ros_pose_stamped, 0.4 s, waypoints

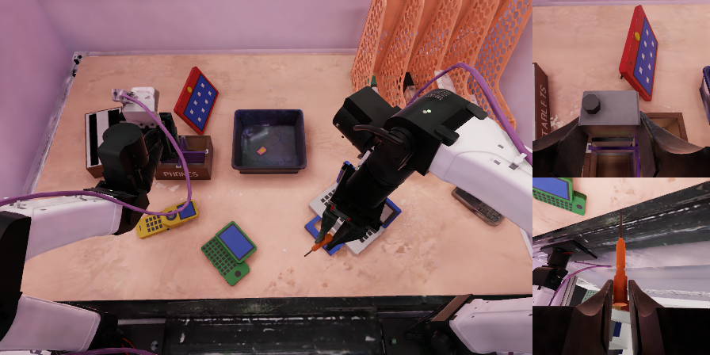R 147 -86 185, -16 32 -93, -53 -83 -19, 13. L 415 236 119, 97 -1 -25, -1 -100 -1, 46. Camera -24 18 701, 48 -1 -88, -1 -100 0
right_pose: {position: {x: 0.1474, y: -0.0856, z: 0.1848}, orientation: {x: -0.948, y: 0.261, z: 0.122, w: 0.135}}
right_gripper: {position: 0.0132}
left_pose: {position: {x: 0.4148, y: 0.2358, z: 0.1195}, orientation: {x: -0.789, y: 0.006, z: -0.614, w: 0.001}}
left_gripper: {position: 0.0459}

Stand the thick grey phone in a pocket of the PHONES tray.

right_pose: {position: {x: 0.1473, y: -0.0857, z: 0.1848}, orientation: {x: -0.948, y: 0.261, z: 0.122, w: 0.134}}
right_gripper: {position: 0.0000}
left_pose: {position: {x: 0.4157, y: 0.2358, z: 0.1088}, orientation: {x: -0.787, y: 0.005, z: -0.616, w: -0.002}}
left_gripper: {position: 0.0000}
